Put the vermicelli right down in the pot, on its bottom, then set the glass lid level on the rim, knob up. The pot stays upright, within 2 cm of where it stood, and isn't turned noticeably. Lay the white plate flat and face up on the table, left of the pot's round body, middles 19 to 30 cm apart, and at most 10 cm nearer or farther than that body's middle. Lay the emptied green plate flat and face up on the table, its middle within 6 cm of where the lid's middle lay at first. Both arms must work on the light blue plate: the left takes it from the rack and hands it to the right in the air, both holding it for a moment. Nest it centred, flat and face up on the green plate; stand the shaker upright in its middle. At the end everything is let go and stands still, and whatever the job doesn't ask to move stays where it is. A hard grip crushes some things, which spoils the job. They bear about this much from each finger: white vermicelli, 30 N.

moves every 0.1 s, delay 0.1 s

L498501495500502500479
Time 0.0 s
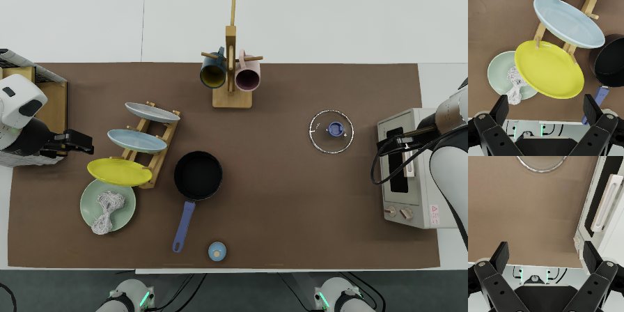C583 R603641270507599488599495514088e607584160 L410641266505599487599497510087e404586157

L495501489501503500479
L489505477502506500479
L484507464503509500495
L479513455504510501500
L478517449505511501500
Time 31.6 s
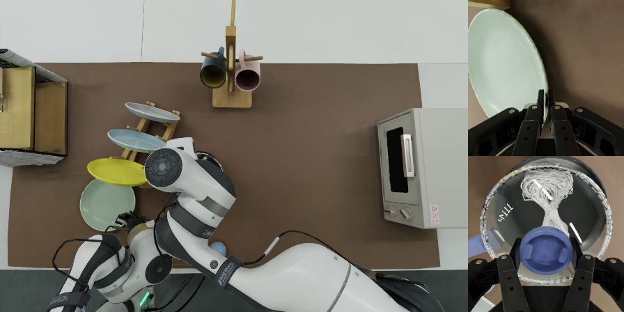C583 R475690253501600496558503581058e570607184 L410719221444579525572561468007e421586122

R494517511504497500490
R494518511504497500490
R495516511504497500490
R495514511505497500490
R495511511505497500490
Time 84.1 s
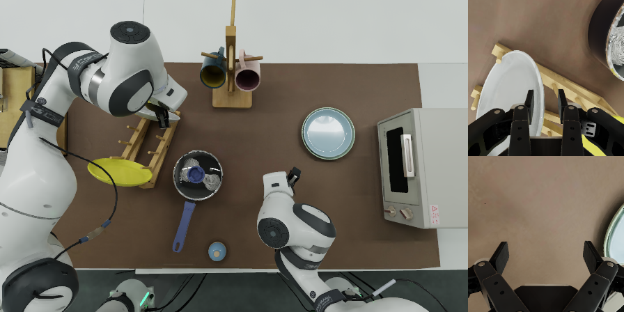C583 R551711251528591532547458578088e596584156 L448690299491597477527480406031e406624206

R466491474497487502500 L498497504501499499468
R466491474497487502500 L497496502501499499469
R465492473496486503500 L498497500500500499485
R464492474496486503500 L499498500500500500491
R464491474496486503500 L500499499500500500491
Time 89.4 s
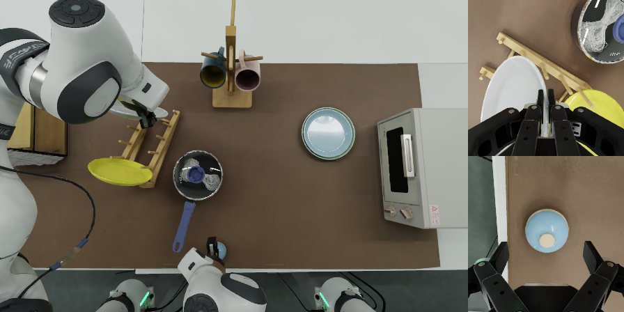C583 R490711187500600499489501599088e588586156 L446664295495599484527486405008e404611197

R502500500
R502501500
R502502499
R502502499
R502502499
R502502499
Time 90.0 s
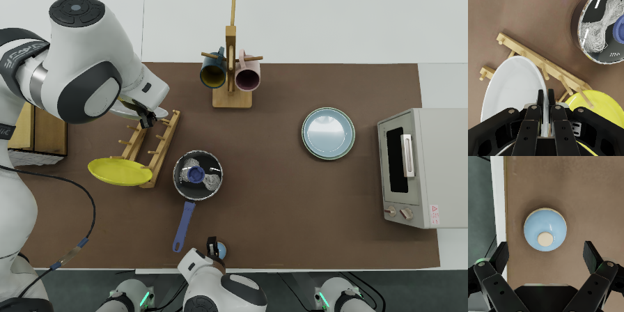C583 R490710188500600500489500599088e588586155 L446664295495599484527486405008e404611197

hold
hold
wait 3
R499503500
R499507500
R499516500
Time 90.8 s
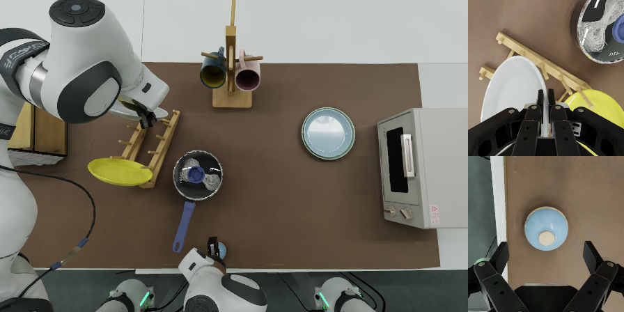C583 R491711187501600500489500599088e588586155 L446664295495598483527486405008e404611197

R498521500
R495521498
R491523494497499502500
R489522493496499502500
R488522493496499502500
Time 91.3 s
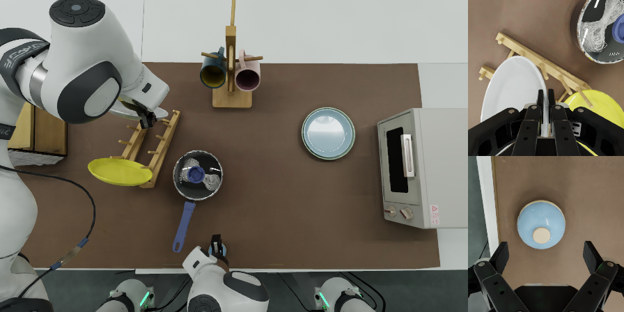C583 R493715189502600504490497599088e588586157 L446664294495598484527486405008e404611197

R488521493496499503500
R488519493496499503500
R488519493496499503500
R489518493497499502500
R489518493497498502500
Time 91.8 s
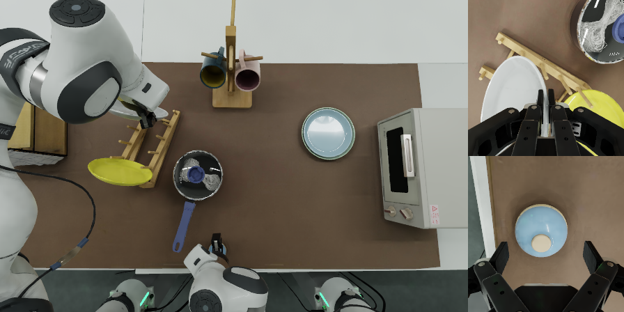C583 R493719189502600503491497600088e587588161 L446664294495598484527486405008e404611197

R489516492497498502500
R489513492496499502500
R489511493496499502500
R489510494497499502500
R489510494497499502500
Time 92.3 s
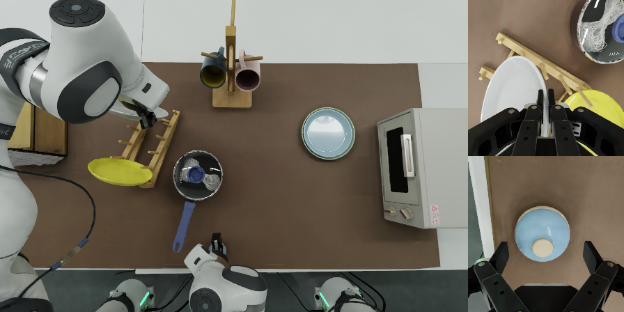C583 R493720189502600503491498600088e586588163 L446664294495598484527486405008e404611197

R489510494497499502500
R490509494497499502500
R492507496497499502500
R494504498498500501460
R496501500499500500460
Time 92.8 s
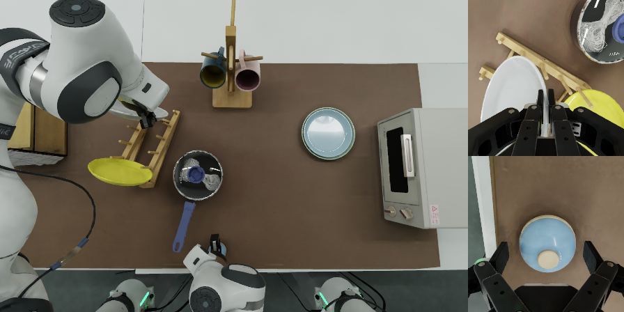C583 R491723187500600501490499599087e585590166 L446664294495598484527486405008e404611197

R498498501500500500460
R500497500500500500460
R502497500501500499460
R502498500501500499460
R502498500501500499460
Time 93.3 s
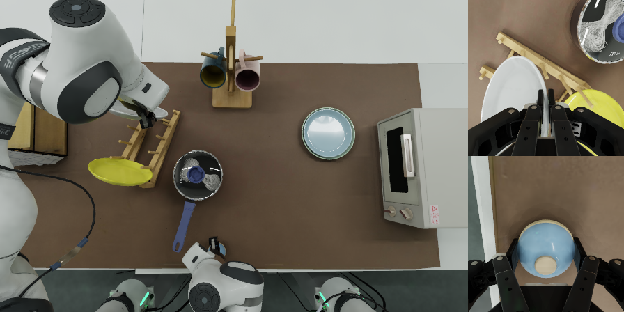C583 R490723187500600499490501599064e585591168 L446664295495599484527486405008e404611197

R503498501
R503498501
R503498502
R503498502
R503498502
R502498501
R502498501
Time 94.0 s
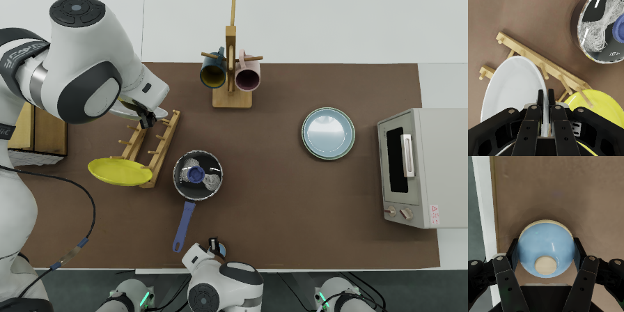C583 R490723187500600499490501599064e585591168 L446664295495599484527486405008e404611197

R502498501
R502498501
R501499501
R501499500
hold
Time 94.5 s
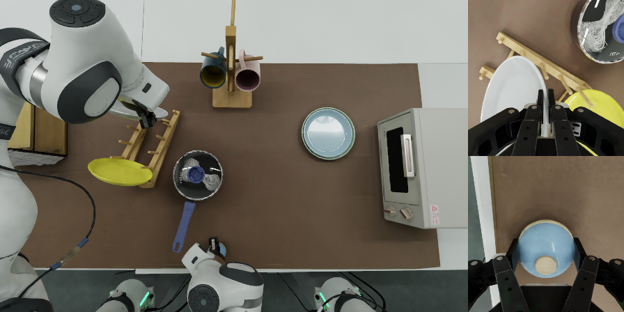C583 R490723188500600500490500599064e585590167 L446664295495599484527486405008e404611197

hold
R501501498
R501501498
R501501498
R501501498
R501501498
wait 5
R499494500
R499488500
R500474501
R502462503
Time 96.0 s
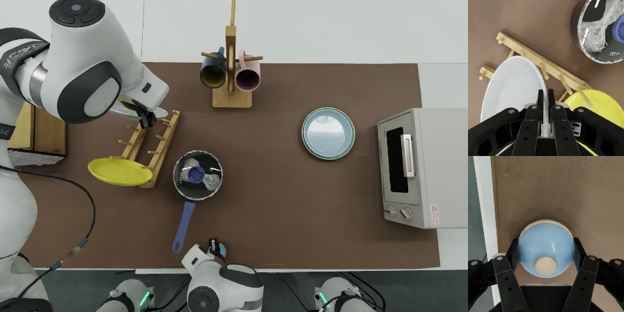C583 R490722187500600500490500600064e585589165 L446664295495599484527486405008e404611197

R511458513500502500490
R518458522501504500490
R527470531501507499490
R533482535501509499490
R536493536501510499490
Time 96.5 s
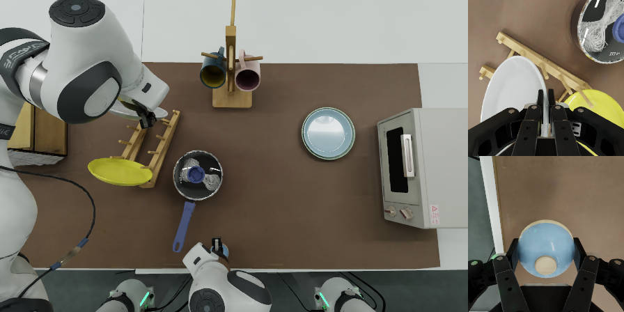C583 R494709191500600500497500600064e589585152 L446664295495599484527486405008e404611197

R537498537500511500490
R537500537499511500490
R536499538499511501490
R535499537499511501490
R534499536499511501490
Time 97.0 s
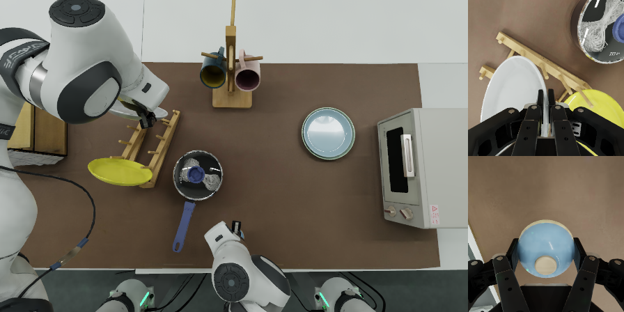C583 R507708205501600500514499599064e591584145 L446664295495599484527486405008e404611197

R533499536500511501490 L502499496503500503491
R533499535500511501490 L504498492505500505491
R533499535499511501490 L509496483510500511491
R533499535499512501490 L513493475514500515491
R533499535499512501490 L515492468517501519491
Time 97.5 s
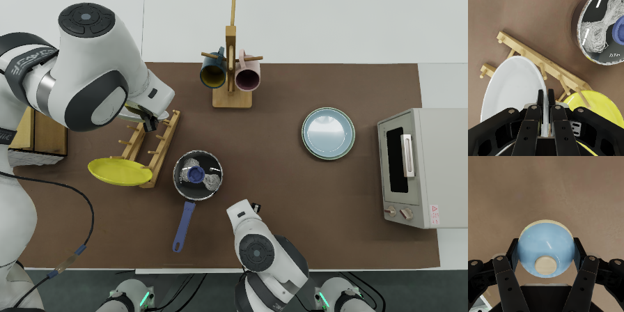C583 R519708219502600501529499596064e592583146 L448663292490599488529491405008e404607193

R534500534499512501490 L513491463519501522491
R533500534499513501490 L511491462520500523491
R533501534499513501490 L509491463520500522491
R533501535499513501490 L509491466520500521491
R532502536499512501490 L511491468520500521491
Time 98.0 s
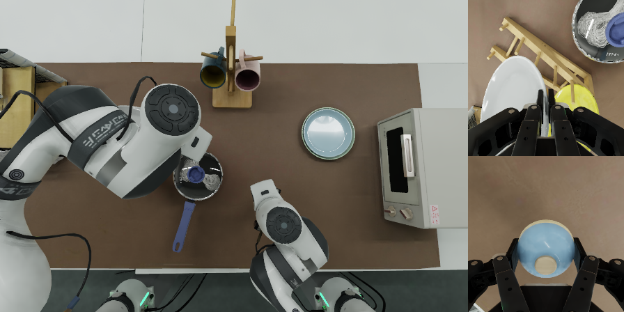C583 R532707231501600501545499589064e594583148 L456659279465593509527519406008e409595177

R531502537499512501490 L513490469520500520491
R530503539499512501490 L516489469520501519491
R530504541499512500490 L516487467520502518491
R529506542498512500490 L514485464519502518491
R528508542497512501490 L510483461517504515491
